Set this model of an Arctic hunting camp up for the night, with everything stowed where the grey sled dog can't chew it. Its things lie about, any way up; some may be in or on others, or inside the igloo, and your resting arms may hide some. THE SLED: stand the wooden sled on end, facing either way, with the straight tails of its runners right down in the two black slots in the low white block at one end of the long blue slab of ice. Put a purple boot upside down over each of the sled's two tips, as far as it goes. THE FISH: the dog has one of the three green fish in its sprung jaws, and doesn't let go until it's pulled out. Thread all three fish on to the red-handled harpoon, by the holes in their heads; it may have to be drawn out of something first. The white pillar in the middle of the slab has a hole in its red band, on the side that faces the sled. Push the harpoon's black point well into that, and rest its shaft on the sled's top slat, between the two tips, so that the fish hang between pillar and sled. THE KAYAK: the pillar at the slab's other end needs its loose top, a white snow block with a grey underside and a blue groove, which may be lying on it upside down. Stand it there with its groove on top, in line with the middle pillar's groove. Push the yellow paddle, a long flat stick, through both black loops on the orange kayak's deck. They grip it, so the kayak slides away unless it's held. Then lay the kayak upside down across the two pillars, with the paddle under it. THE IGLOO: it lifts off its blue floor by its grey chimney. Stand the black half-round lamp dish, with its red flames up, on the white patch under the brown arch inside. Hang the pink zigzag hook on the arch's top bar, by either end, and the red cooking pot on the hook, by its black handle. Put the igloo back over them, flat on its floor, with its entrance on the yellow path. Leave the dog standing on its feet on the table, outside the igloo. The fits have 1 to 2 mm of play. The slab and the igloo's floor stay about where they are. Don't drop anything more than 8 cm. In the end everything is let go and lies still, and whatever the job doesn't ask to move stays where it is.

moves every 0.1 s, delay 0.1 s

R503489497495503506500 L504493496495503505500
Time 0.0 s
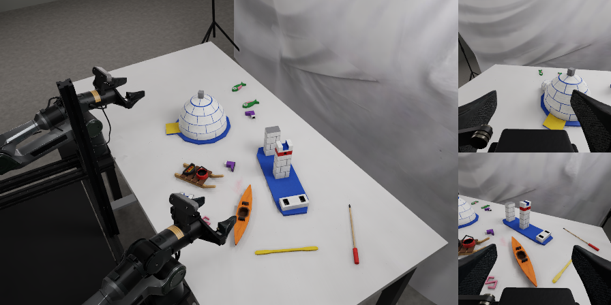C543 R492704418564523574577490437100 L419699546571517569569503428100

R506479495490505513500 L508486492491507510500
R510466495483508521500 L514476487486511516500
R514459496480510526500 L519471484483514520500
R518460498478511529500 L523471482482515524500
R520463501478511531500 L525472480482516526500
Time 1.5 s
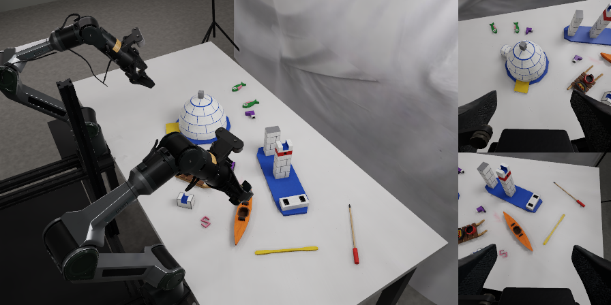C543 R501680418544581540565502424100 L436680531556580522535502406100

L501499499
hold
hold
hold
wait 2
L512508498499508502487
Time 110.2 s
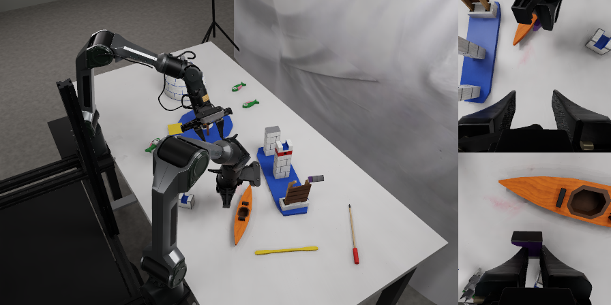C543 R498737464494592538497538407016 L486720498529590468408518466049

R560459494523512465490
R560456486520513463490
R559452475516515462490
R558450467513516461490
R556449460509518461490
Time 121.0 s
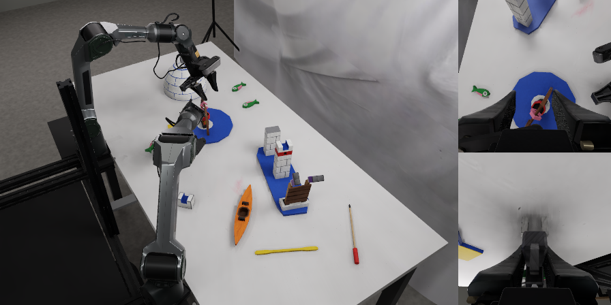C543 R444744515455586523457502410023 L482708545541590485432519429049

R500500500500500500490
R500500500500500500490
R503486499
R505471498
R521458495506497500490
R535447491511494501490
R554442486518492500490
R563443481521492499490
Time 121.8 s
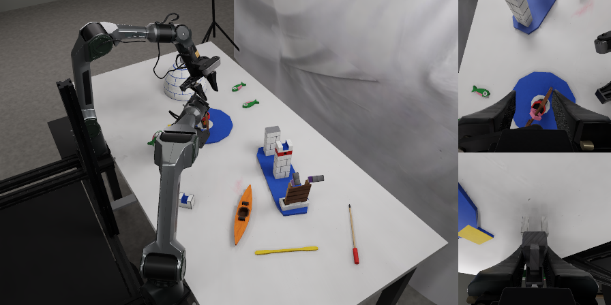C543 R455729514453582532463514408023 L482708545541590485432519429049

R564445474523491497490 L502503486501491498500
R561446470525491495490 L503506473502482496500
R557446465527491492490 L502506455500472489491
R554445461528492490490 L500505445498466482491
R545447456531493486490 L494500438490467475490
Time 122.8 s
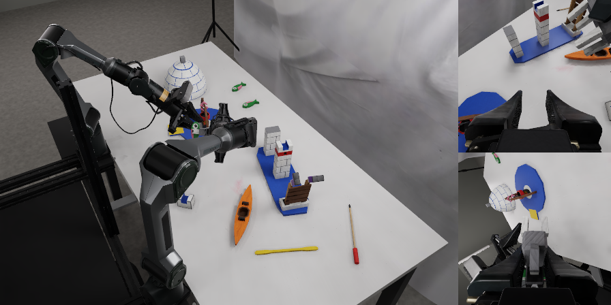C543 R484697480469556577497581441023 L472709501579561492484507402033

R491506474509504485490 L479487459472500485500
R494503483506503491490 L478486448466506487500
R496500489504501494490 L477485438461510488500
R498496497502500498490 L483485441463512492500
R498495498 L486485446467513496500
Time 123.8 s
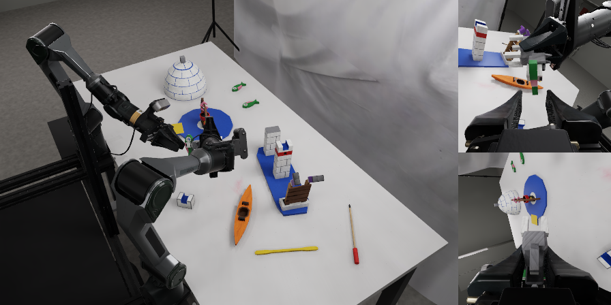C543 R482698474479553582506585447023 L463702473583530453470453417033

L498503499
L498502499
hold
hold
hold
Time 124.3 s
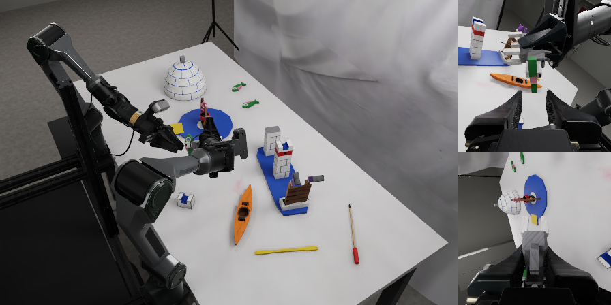C543 R482698474479553582506585447023 L462702472582530452469452418033

hold
L508504496498498498500
L517507491496497497500
L521507489496497496500
L523503489498498496500
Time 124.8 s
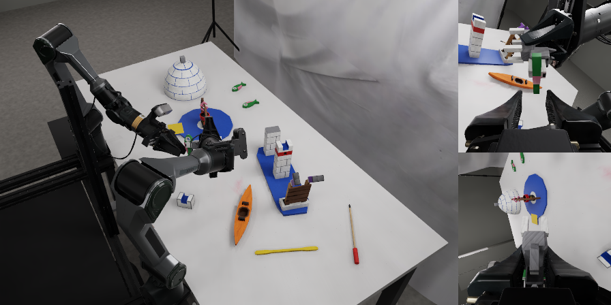C543 R482698474479553582506585447023 L465706471583529453471449419033

L520497490499499496500
L516495491500500497500
L509495494
L506495496
L504495497
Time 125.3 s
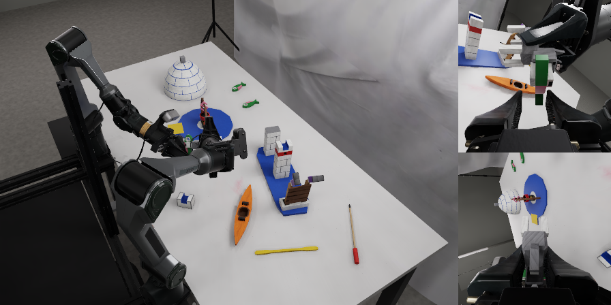C543 R482698474479553582506585447023 L470707468584528453471449419033

L503494497
L503494498
L503494498
L503495498
L502496499
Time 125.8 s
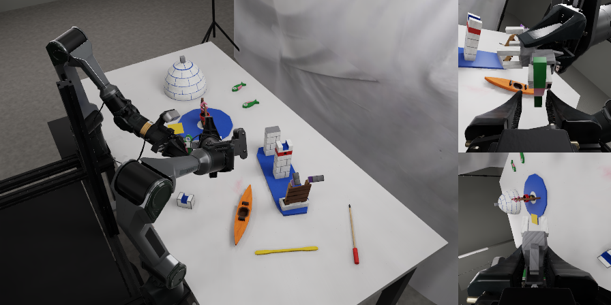C543 R482698474479553582506585447023 L471706468584526453470450419033

L501498500
hold
hold
L500500500500500500467
L500500500500500500467
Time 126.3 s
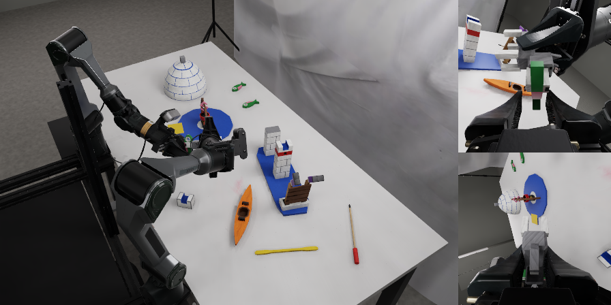C543 R482698474479553582506585447024 L471706468584526453470450419013

L500500500500500500483
L500500500500500500491
L500500500500500500491
L500500500500500500491
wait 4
L495501502
L490502503
L486504504
L483505505
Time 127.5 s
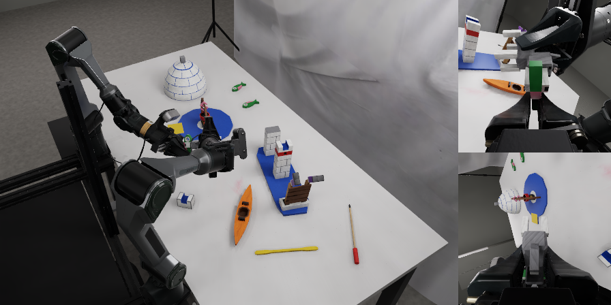C543 R481698474477552582506585447024 L470706468584525452469450419010

R502501501 L482506506
R503501501 L481507506
R503501500 L485507505
R503500500 L490506504
R502500500 L494505503
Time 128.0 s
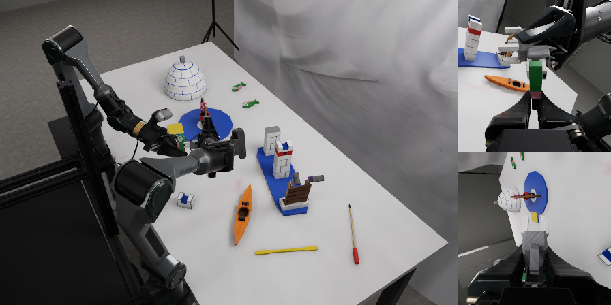C543 R481698474478553582506585447024 L465707469584525453469450419010

L496502501
L496501501
L496502501
L497502501
L498501500
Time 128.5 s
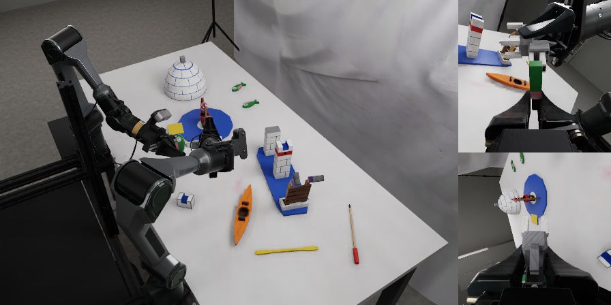C543 R482698474479553582506585447024 L464707469584526453470450419010

hold
hold
hold
hold
R498504513496500506490 L492499504
R496507525491501513490 L484497507
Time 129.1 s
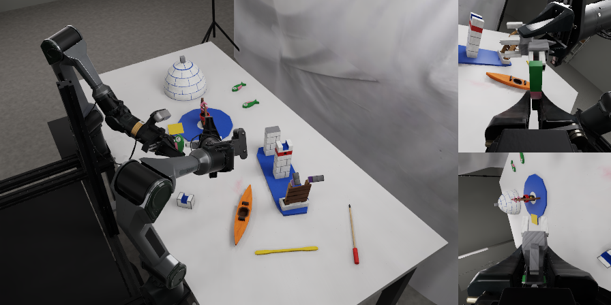C543 R482698476478553582503584446024 L463706470585525453469450419010

R493516541484504521490 L479496509
R490526549478506525490 L478497509
R485536550474508526490 L485499506
R481542547472510525490 L493502503
R477549540470513523490 L498502501
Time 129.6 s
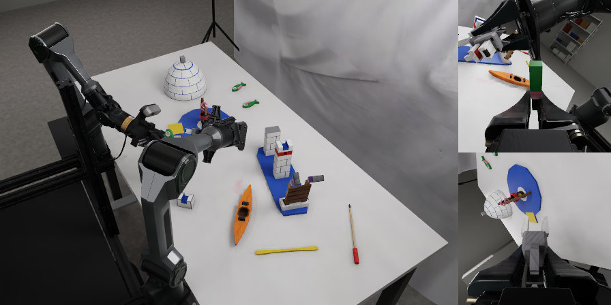C543 R478707494467565569475564428024 L456705472585525453469450419010

R475553533469515521490
R473556522469517518490 L500502500
R473557513469518515490 L500502500
R473556504470519512490
R475554499471519510490
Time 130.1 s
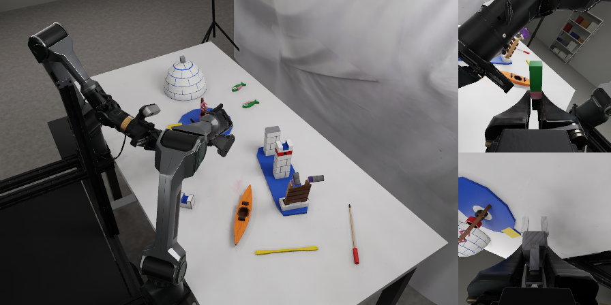C543 R467728504462580547446522419024 L456705473584525453470450419010

R482547498478515506490
R489540498485511503490
R495530499492505501490
R499522501497503500490
R501514502
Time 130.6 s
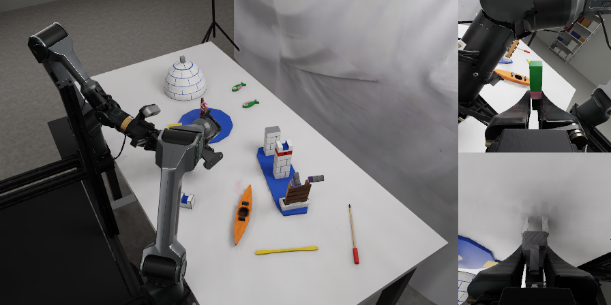C543 R462742503463586534435502424024 L456705473584526453470450419010

R501509502
R500508500
R500508499
R499508499
R499507499
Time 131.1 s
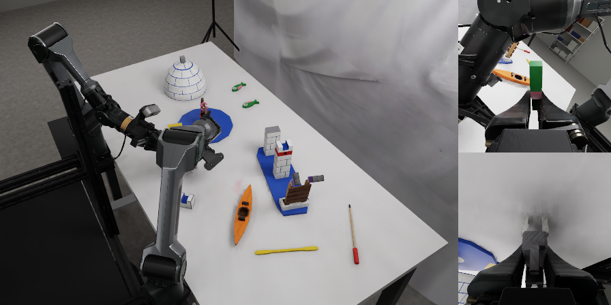C543 R462743503463586535434503425024 L456705473584526453470450419010

R499506499
R500504499
R500502499
hold
hold
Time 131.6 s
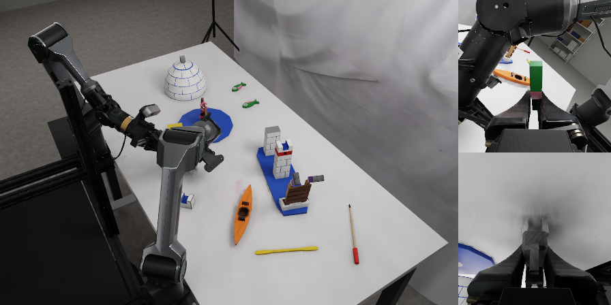C543 R462745503463586535434502425024 L456705473584526453470450419010

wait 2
R500500500500500500515
R500500500499500500515
R500500500500500500510
hold
R505488497
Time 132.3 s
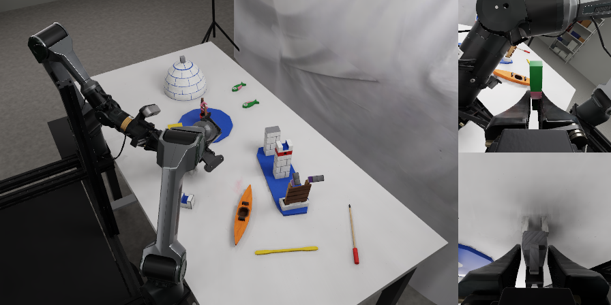C543 R462744503463586535434502425036 L456705473584526453470450419010

R508476492499499500500
R515464488501498499500
R521458483503496498500
R532452477508492496495
R539450469511488495495
R544450460514484493489
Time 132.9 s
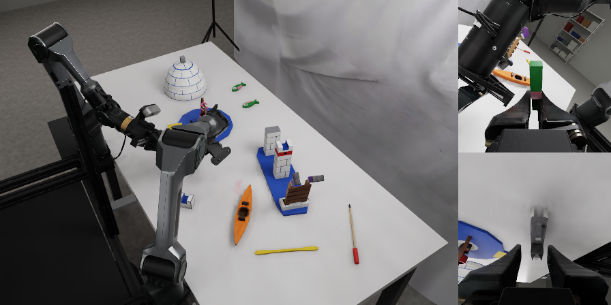C543 R471728497463585539438509422033 L456705473584526453470450419010

R544449456516482491491
R547458452516480485495
R551466450515478479500
R556479450512477472500
R561489449508477467500
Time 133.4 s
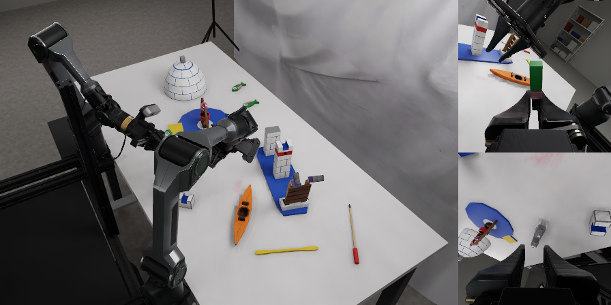C543 R492712479470582549464537415025 L456705473584526453470450419010

R562498448502477465500
R564502449499477464500
R563503448495477464500
R563502447493476463500
R560500445490476464500
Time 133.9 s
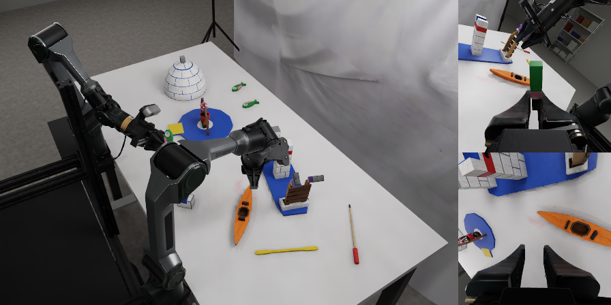C543 R516713459494590543511543411025 L456705473584526453470450419010

R558498443487475465500
R557497443485474468500
R557497443483472470500
R560499446481470475500
R563501448480468479500
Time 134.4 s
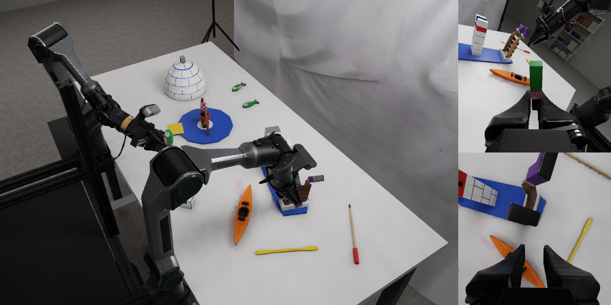C543 R539714436519594529555514418025 L456705473584526453470450419010

R567508454482466485500
R568515459484465490500
R566526464488465496500
R562534468492465500500
R556541471496465502500
